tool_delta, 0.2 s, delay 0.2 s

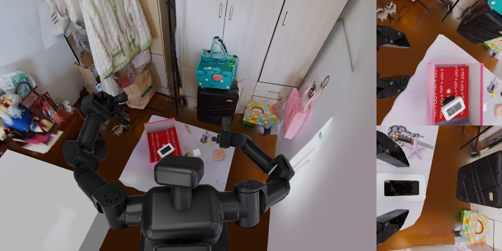R 224 1291 705, 8 88 46, 99 -1 -16, 58. L -352 1134 759, 41 90 10, 22 0 -97, 25. Camera 1304, 0 84 54, 100 -1 0

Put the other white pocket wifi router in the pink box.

R510498481501501500459 L500500500500500500501
